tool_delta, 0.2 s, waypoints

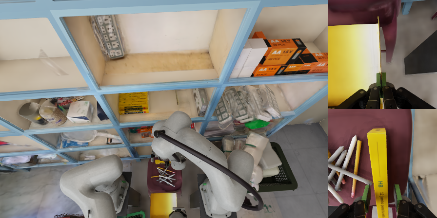R 16 1350 342, 10 99 0, 4 0 100, 45. L 80 1451 9, -1 80 60, 100 1 0, 3. Camera 984, -1 85 53, 100 1 0

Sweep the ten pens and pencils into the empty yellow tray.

R499500500500500500501 L500500500500500500498
